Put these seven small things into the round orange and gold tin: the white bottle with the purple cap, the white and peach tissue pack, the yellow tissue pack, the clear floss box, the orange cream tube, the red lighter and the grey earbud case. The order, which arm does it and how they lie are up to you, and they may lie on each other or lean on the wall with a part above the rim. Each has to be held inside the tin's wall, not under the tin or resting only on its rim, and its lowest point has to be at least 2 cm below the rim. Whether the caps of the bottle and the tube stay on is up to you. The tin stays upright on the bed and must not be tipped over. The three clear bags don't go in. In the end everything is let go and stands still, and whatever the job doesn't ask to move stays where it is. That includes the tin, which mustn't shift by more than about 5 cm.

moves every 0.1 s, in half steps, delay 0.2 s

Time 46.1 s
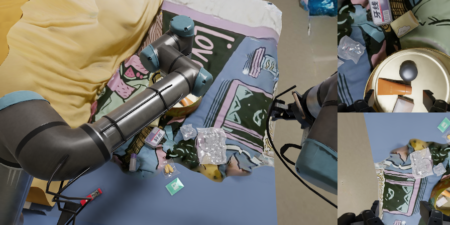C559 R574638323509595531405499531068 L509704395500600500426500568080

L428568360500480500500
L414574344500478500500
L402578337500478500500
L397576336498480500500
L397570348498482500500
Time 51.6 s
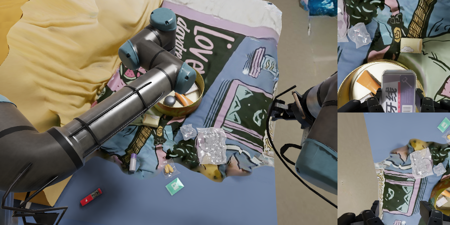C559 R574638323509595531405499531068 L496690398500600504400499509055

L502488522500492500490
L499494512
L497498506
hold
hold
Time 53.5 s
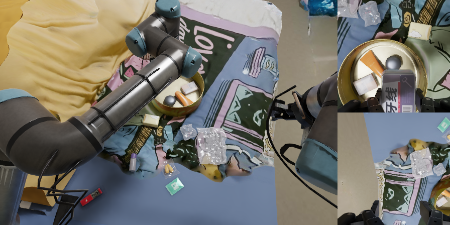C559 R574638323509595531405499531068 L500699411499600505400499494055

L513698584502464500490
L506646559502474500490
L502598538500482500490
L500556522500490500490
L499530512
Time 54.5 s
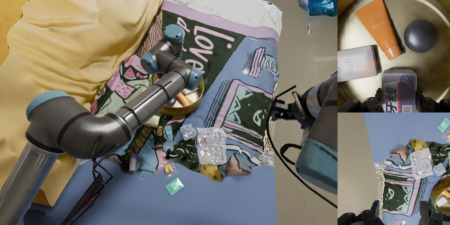C559 R574638323509595531405499531068 L502731425499600507404500473055

hold
hold
hold
L498498498500500500533
L498498498500500500533
L500498498500500500533
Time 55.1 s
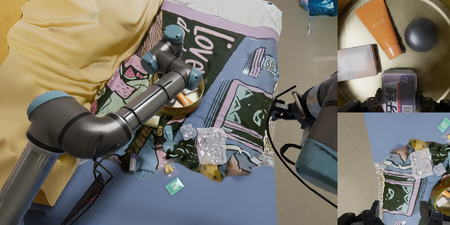C559 R574638323509595531405499531068 L502732425499600506404500473055

L500496498500500500533
L495460485502500500529
L489426473500500500514
L474406439500508502500
L463398410498518502500
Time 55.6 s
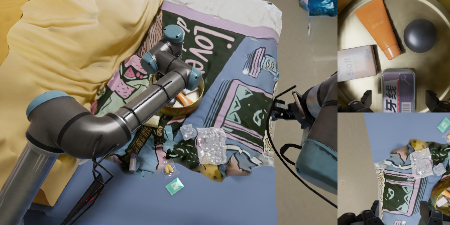C559 R574638323509595531405499531068 L502730425498600507404500473087

L454398387496526504500
L447402374496530504500
L444404365496534504500
L442404361495534506500
L442406359495534506500
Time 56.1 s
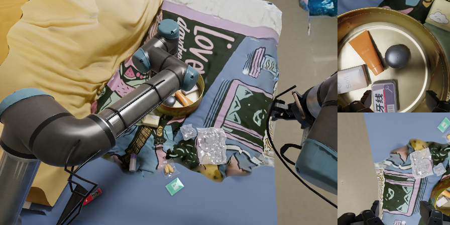C559 R574638323509595531405499531068 L496714410498600505401498484087

L442406359493536505500
L455430393496526504500
L470452426496518502500
L482474458498510502500
L492488479
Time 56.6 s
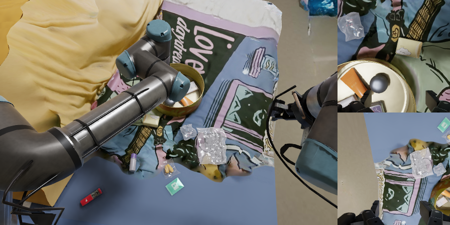C559 R574638323509595531405499531068 L488701391496600503400496500087

L497494490
L500498496
hold
hold
hold
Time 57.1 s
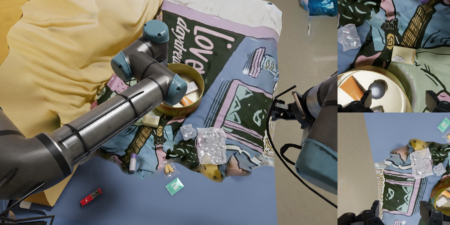C559 R574638323509595531405499531068 L487699388496600503400496502087

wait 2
L499516494500504500500
L491552473498510500500
L480598444498518502500
L465636414496526504500
L456646399496528504500
L457628407496526504500
L465590430498518502500
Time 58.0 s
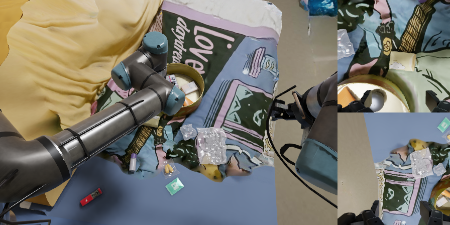C559 R574638323509595531405499531068 L484711381495600502401495510087

L477554455498512502500
L487528474498506502500
L493512487
L497506494
L498502496
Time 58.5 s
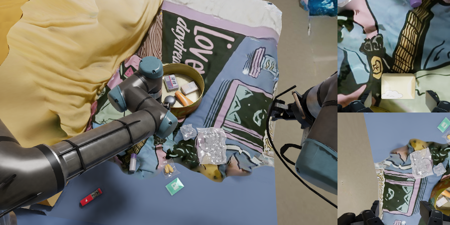C559 R574638323509595531405499531068 L480722373494600501402493518087

hold
hold
hold
hold
hold
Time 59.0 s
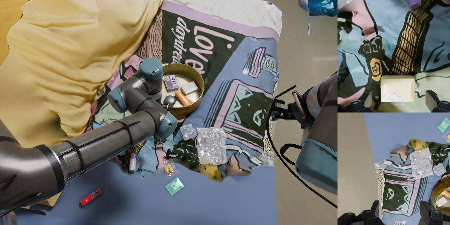C559 R574638323509595531405499531068 L480723372493600501402493518087

L500520502
L496558502
L496580502
L494574501
L494556501
L496534502
L498520502
L498512500
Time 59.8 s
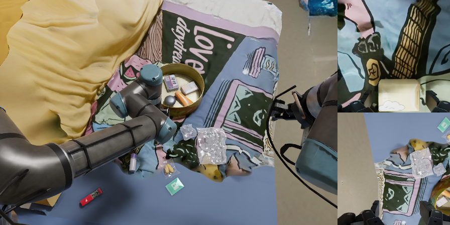C559 R574638323509595531405499531068 L480731373493600501402493518087

L498508500
L498504500
hold
hold
hold
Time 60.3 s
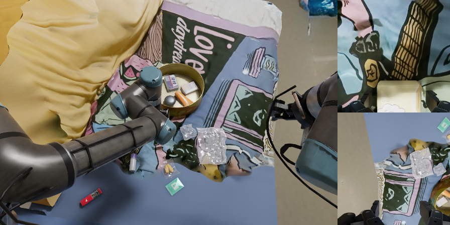C559 R574638323509595531405499531068 L479733373493600501402493518087

hold
L500498500500500498460
L500498500500500498460
L502498500500500498460
hold
L502496500502500500460
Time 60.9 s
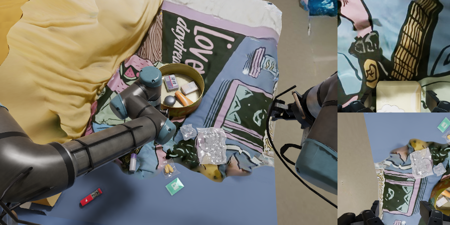C559 R574638323509595531405499531068 L479733372494600500402494518075

L500496500502500500460
L500454500502500500460
L500412500500500500460
L511378511500516500460
L524356525500534498490
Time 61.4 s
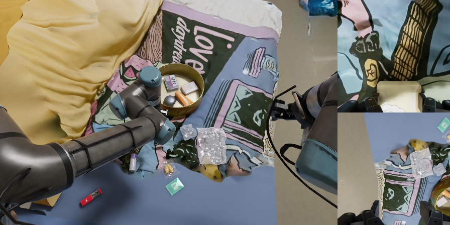C559 R574638323509595531405499531068 L479730372494600501402494518059

L544354545500550498490
L560356561500560496490
L573360574500564496490
L580364581500566496490
L562402563500552498490
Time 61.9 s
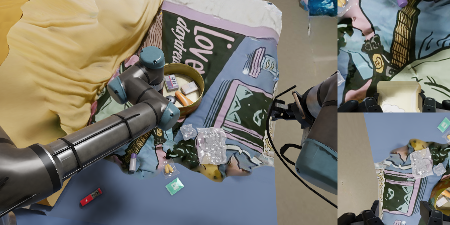C559 R574638323509595531405499531068 L485709378496600503408495538059

L542436545500536498490
L524466525500520500490
L513486513498510500490
L505496507
L504500504
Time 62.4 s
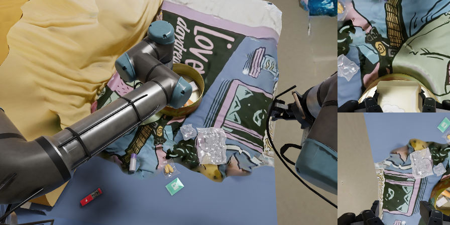C559 R574638323509595531405499531068 L492697386498600504418496557059

hold
hold
hold
hold
hold
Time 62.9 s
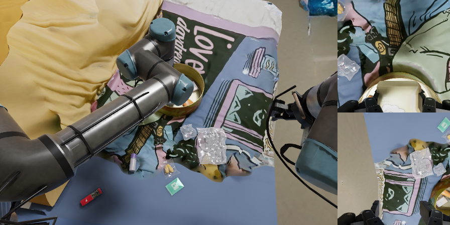C559 R574638323509595531405499531068 L493696386498600503419496558059

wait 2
L506504505500502500490
L522512522500512500490
L545526547500524498490
L574542576500540498490
L596564599500554496490
L612584616500566496490
L620602623500574496490
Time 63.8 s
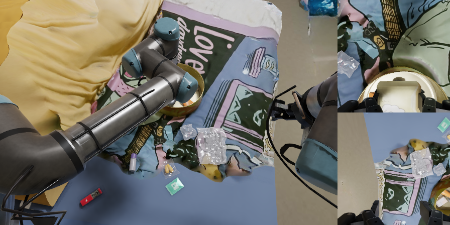C559 R574638323509595531405499531068 L499700393498600503426497567059

L620618623500578496490
L611624614500578496490
L596622599500572496490
L578610581500562496490
L556586558502546498490
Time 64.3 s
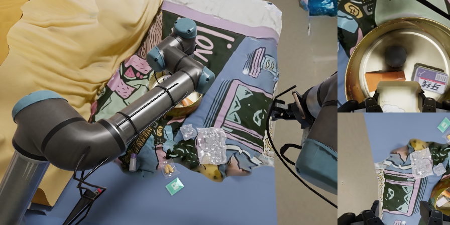C559 R574638323509595531405499531068 L516716410502600503456498590059

L536558536502530498490
L520534520500518500490
L511518511500510500490
L506508505
L502504502
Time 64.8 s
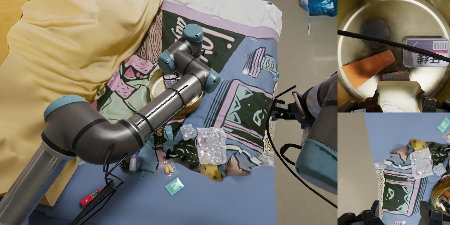C559 R574638323509595531405499531068 L523727417503600503474498596059

hold
hold
hold
L500498500500500500523
L500498500500500500523
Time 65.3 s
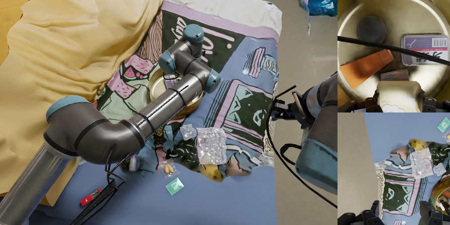C559 R574638323509595531405499531068 L523727418503600503475498597059

L500498500500500500523
L500498500500500500523
L497470494500500500520
L491440489500500500505
L475422467500486500500
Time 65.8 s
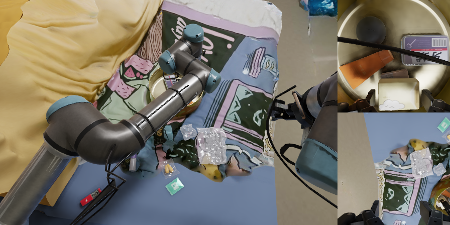C559 R574638323509595531405499531068 L523727418503600503475498597082

L459412447498474502500
L445416428496462502500
L438418417496454504500
L451438432498462504500
L465456452498474502500
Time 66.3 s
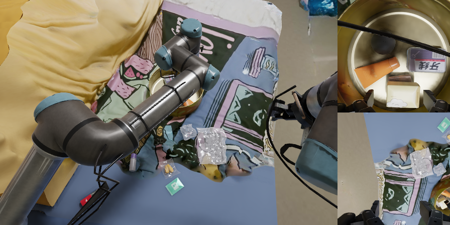C559 R574638323509595531405499531068 L518716411502600502465499594082

L481474472500484502500
L490486485500492500500
L497492494
L498494496
L500496498
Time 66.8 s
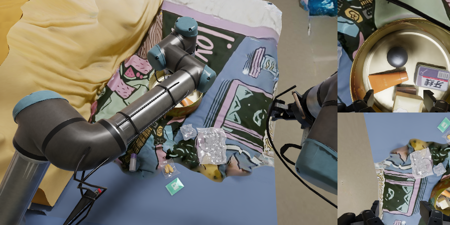C559 R574638323509595531405499531068 L514711405501600501454500589082

hold
hold
hold
hold
hold
